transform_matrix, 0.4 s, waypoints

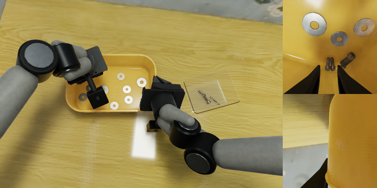R 480 -17 65, 82 6 -57, 3 99 13, 3. L 521 168 36, 20 3 -98, -37 93 -5, 26. Camera 269 68 656, 28 -7 -96, -5 -100 6
right matrix: -0.568 0.026 0.823 0.480 0.126 0.991 0.055 -0.017 -0.814 0.135 -0.566 0.065; gripper: 0.003
left matrix: -0.908 -0.368 0.203 0.521 -0.369 0.929 0.030 0.168 -0.199 -0.047 -0.979 0.036; gripper: 0.026

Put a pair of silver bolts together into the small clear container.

right matrix: -0.572 0.029 0.819 0.479 0.123 0.991 0.050 -0.018 -0.811 0.129 -0.571 0.063; gripper: 0.000
left matrix: -0.906 -0.370 0.207 0.524 -0.371 0.928 0.038 0.169 -0.207 -0.042 -0.978 0.016; gripper: 0.027
